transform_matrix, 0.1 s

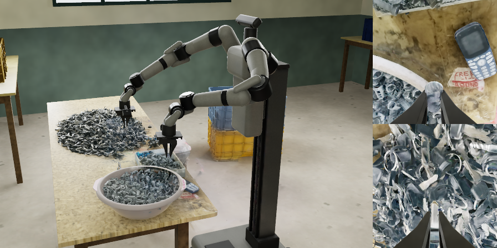R 511 -337 103, 1 0 -100, 100 -9 1, 8. L 450 206 151, 4 2 -100, -99 16 -4, 12. Camera 919 1699 856, -32 -88 -34, -94 34 0
right matrix: 0.089 0.996 0.010 0.511 0.996 -0.089 0.002 -0.337 0.003 0.010 -1.000 0.103; gripper: 0.008
left matrix: -0.162 -0.986 0.042 0.450 -0.986 0.163 0.020 0.206 -0.027 -0.038 -0.999 0.151; gripper: 0.012

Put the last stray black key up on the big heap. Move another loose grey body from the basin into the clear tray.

right matrix: 0.015 1.000 0.005 0.512 1.000 -0.015 0.001 -0.373 0.002 0.005 -1.000 0.091; gripper: 0.003
left matrix: -0.180 -0.983 0.036 0.424 -0.984 0.180 0.012 0.143 -0.018 -0.033 -0.999 0.148; gripper: 0.005
